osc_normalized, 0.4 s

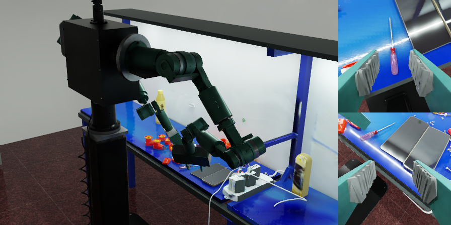R 251 -244 87, 50 39 -77, 62 -78 0, 51. L 306 -101 66, 42 -18 -89, -36 -93 1, 40. Camera -762 -1441 911, 55 76 -34, 81 -59 0

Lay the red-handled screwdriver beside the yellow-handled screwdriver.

[0.000, 0.000, 0.000, 0.000, 0.000, 0.000, -0.26, 0.008, 0.001, -0.048, -0.040, 0.003, 0.003, 0.01]
